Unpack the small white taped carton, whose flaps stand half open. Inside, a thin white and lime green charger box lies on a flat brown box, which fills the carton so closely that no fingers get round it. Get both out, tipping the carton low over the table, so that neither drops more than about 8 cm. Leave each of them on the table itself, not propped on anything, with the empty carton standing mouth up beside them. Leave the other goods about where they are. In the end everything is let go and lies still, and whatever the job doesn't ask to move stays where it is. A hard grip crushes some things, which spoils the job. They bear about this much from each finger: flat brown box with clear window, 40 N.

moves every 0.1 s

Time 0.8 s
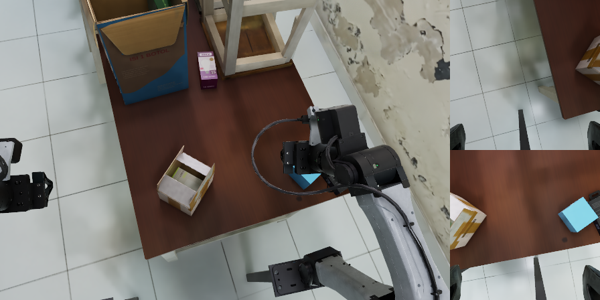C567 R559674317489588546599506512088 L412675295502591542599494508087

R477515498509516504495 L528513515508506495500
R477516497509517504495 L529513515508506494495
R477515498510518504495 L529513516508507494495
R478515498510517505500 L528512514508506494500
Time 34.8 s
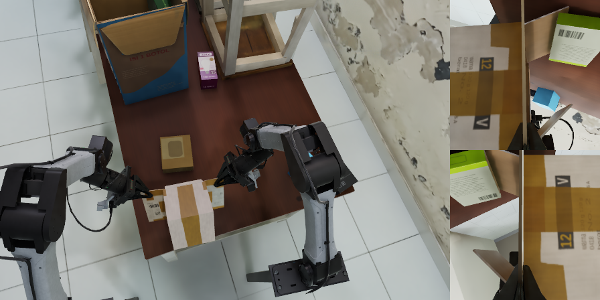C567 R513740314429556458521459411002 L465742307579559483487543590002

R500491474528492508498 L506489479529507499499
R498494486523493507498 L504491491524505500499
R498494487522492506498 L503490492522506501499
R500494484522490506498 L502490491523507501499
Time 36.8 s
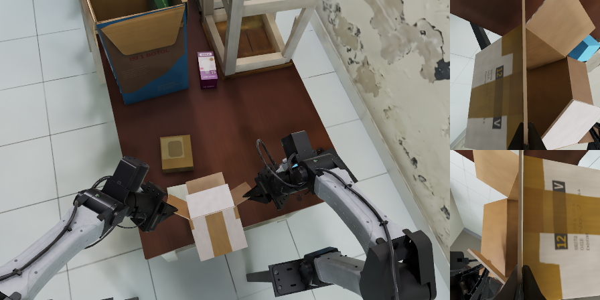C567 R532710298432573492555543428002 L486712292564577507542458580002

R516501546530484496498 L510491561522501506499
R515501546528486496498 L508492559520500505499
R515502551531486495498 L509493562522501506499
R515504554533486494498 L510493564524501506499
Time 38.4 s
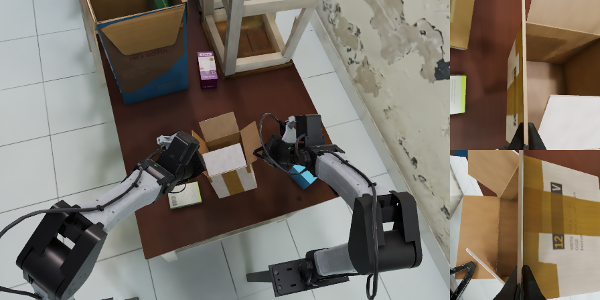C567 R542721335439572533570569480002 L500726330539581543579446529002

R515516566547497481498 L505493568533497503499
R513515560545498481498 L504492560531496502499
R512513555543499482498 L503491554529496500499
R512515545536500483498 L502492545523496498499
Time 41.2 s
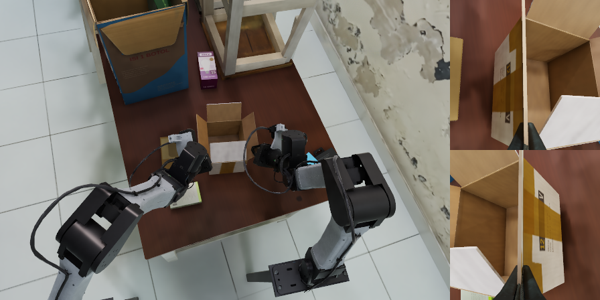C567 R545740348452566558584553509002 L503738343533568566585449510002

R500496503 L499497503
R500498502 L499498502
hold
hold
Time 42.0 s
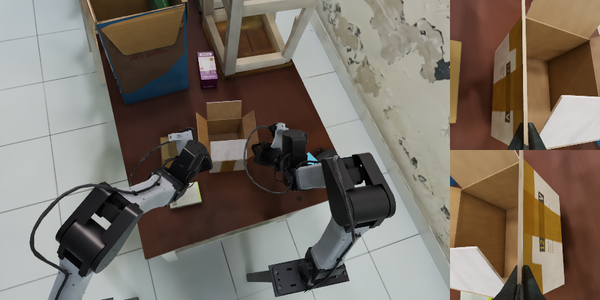C567 R545740349452565559584553510002 L503738344533567566585449510002

R500518499498500505498 L500512499499499504499
R500522499498500505498 L500516499499499505499
R499520497498500505498 L499519498499499505499
R498512497499500505498 L498517498500499504499
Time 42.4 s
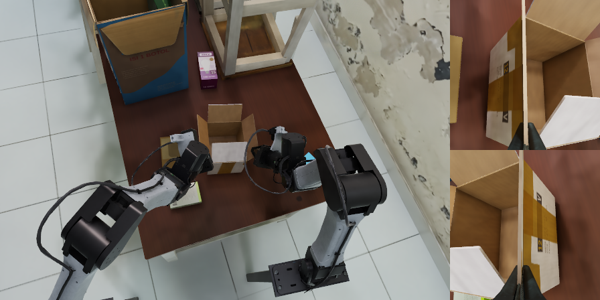C567 R545746349451565558583555510002 L504742344531569565586450511002

R498508498499500504498 L498513498500499504499
R499504498500500503514 L498507499501499503515
R499501499500500503514 L499503500502500502515
R501504496498501502511 L499501500502500502512
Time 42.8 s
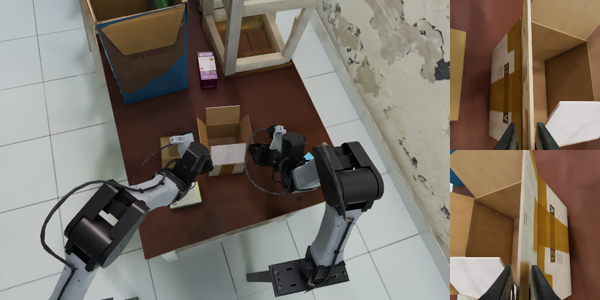C567 R543744351446558561581556518015 L504743344530570565585450514015

R505513491492504501500 L499503499502501504500
R508519488488506500500 L498503499503502504500
R509522486487506499500 L498503499503502504500
R513517482486506499517 L496498494502502504516
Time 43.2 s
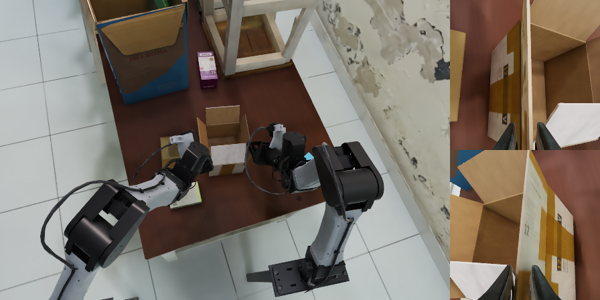C567 R542743352445556562580557520019 L504743344530569565585450514019

R517512477487506499517 L493493488502502504516
R523499469488505499511 L488483476501501504512
R529481467492504499500 L483469467501501503500
R532466466495503500500 L485447463503501500500
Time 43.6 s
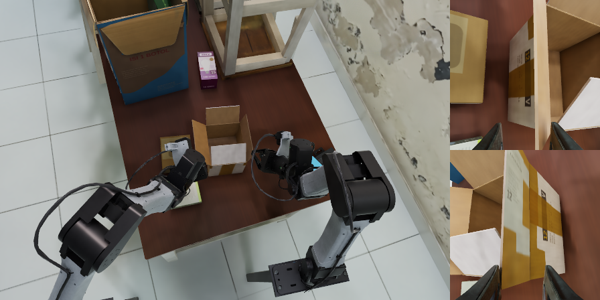C567 R549740344448560561581557513034 L498744337527572563588454515035

R531463462496501500500 L488434462505501499500
R520482467493499499500 L492449472504501499500
R508500473491498499500 L494473481
R500513479489497499500 L494495488
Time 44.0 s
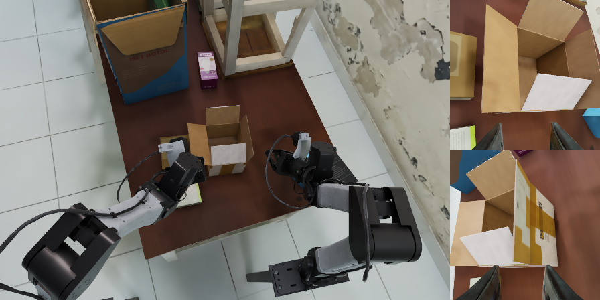C567 R556730340449558564581557513034 L498728332531567568586450511035

R499514482490498500500 L493504487497500503500
R500511485492499500500 L494503488497500503500
R500509487493499500500 L495500490
R500508489494499500500 L499494495
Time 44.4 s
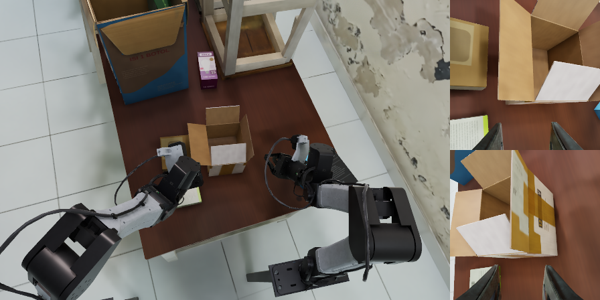C567 R556733337448561560581557512034 L496731329528571565588454513035

R500505492495499500500 L501490499
R499502496 L502491501
L501496501
R500497501
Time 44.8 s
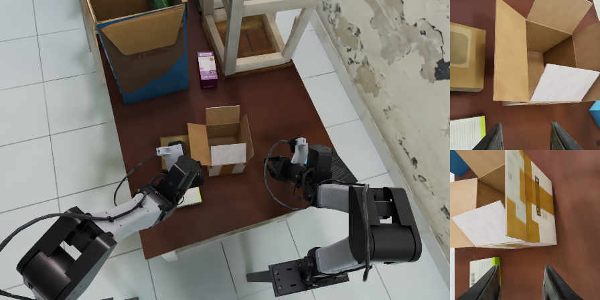C567 R556734334448564557581558510034 L496729329529569566587453512035

R501496503
R500496503
R500498503
R500498503
R500498503
R500498503
R500498503
R500498503
R500498503
R500498503
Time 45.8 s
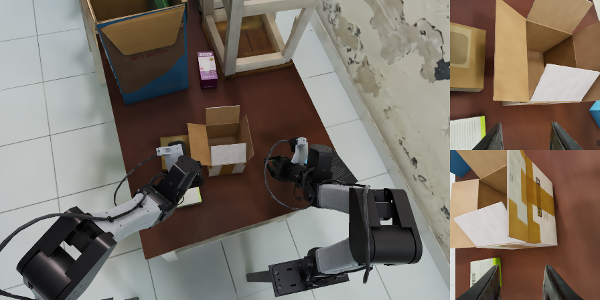C567 R555734335448563557581558510034 L496729329529569566587453512035

R500498502
hold
hold
hold
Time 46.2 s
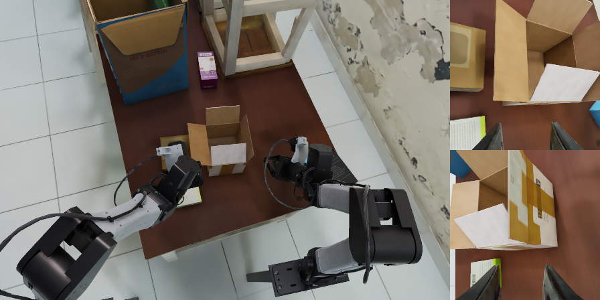C567 R555733335448563557581558510034 L496729329529569566587453512035

hold
hold
hold
hold
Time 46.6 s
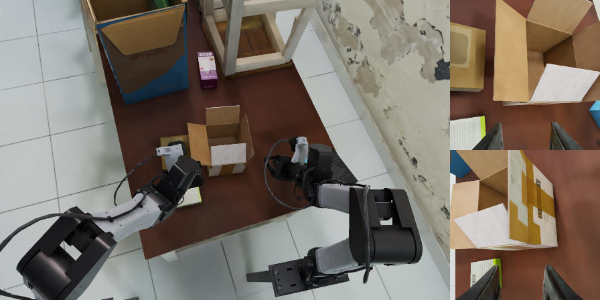C567 R555733335448563557581558510034 L496729329529569566587453512035

done
